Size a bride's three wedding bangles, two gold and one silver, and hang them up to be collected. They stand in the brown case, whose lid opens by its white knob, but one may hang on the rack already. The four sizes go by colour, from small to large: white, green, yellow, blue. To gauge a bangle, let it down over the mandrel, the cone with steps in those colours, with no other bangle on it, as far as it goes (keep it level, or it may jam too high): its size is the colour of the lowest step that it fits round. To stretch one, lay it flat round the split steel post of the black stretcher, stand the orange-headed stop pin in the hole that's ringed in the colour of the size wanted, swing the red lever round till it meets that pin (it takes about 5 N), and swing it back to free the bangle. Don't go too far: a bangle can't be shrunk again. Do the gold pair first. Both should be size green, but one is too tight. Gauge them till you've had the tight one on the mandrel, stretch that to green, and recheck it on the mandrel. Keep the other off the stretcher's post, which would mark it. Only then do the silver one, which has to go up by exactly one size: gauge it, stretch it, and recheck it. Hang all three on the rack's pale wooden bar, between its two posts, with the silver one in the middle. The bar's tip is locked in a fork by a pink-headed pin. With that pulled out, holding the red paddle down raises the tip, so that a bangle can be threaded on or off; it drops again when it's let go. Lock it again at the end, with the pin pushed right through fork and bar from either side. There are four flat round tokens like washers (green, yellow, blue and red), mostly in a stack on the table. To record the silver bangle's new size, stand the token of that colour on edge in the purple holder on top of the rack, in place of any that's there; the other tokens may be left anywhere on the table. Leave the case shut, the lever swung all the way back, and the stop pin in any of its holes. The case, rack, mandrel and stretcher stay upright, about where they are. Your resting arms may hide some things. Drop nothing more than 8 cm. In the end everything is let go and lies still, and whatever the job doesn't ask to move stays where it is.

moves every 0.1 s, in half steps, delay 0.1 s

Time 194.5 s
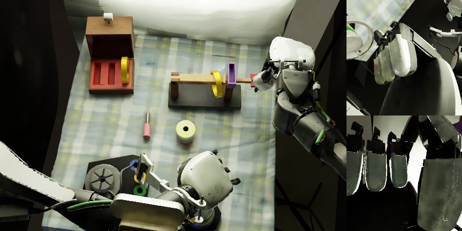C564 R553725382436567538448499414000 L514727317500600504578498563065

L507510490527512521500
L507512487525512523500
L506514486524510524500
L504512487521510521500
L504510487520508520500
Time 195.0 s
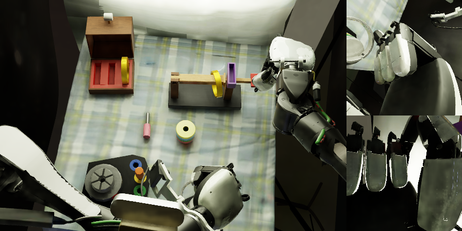C564 R553725382436567538448499414000 L516727317483593532584497554065

L501498487508504511500
L500486489
L500486494
L501490499
L500494500
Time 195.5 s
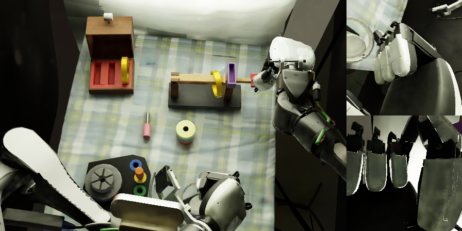C564 R553725382436567538448499414000 L516726315477590537586501552065

hold
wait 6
L500480506499498496504
L500460511496494493500
L496460535492484486500
L489474554487476479500
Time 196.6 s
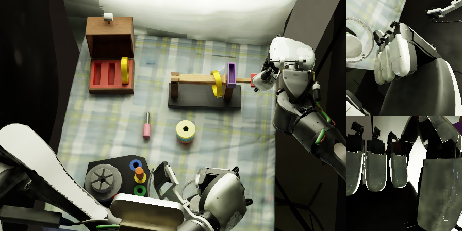C564 R553725382436567538448499414000 L516721316479592533584500554065

L480484568484472479500
L475486576484470479500
L473484581484470479500
L470486583484470479500
L468488583484470479500
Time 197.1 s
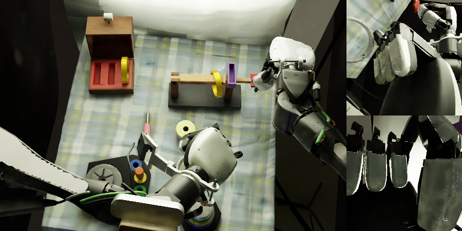C564 R553725382436567538448499414000 L513718330492598515569494572065

L466490585484470479500
L473494561490480487500
L473494561490482487500
L475496565484480482500
L479494558490482484500
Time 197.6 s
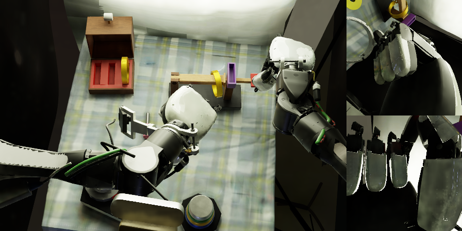C564 R553725382436567538448499414000 L507716345506600502554495584065

L469494568493478484500
L470496569487478479500
L476496555490484484500
L469494562490480484500
L470496566487478479500
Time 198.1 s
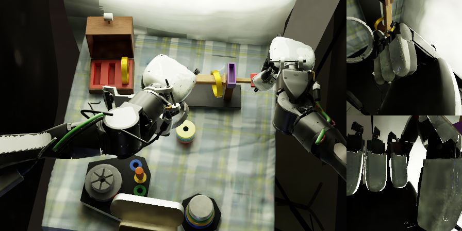C564 R553725382436567538448499414000 L502715359520598495539497592065

L477496554491484483500
L472496559491482483500
L472496565486478477500
L473496569484474473500
L469496568486472475500
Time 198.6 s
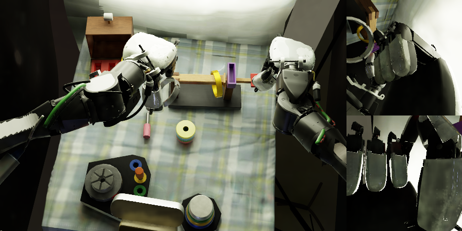C564 R553725382436567538448499414000 L497714372539591488524502597065

L477498545490482484500
L487498535492486486500
L493496533490486484500
L492498531490486484500
L494498523494490489500
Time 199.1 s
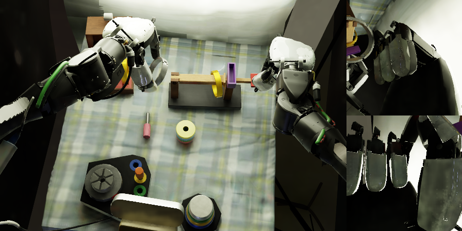C564 R553725382436567538448499414000 L492714382554583488509509599065

L508498514496494493500
L517498508497496494500
L524498507497498494500
L523498506497498494500
L521498507497498494500
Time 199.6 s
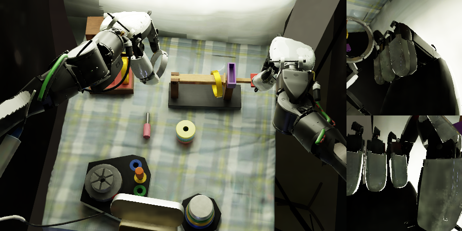C564 R553725382436567538448499414000 L493714385559580488504512599065

L520498506496498496500
L514500503
L510500501
L506500500
L506500500
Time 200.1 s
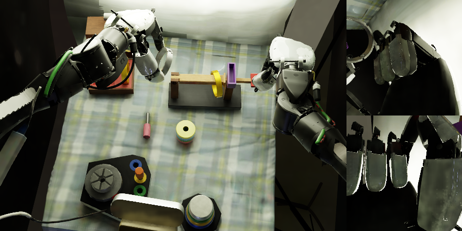C564 R553725382436567538448499414000 L495713386561578488503513599065

L506500500
L506500500
L504500499
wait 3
R500510500 L501502499
R500520503 L500504497
R501526501 L501504496
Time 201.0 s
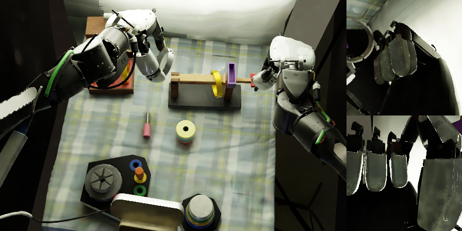C564 R553724383436566539448500415000 L496713386561578488503514599065

R497530500 L500504497
R497528500
R496528499
R496526499
R496522499
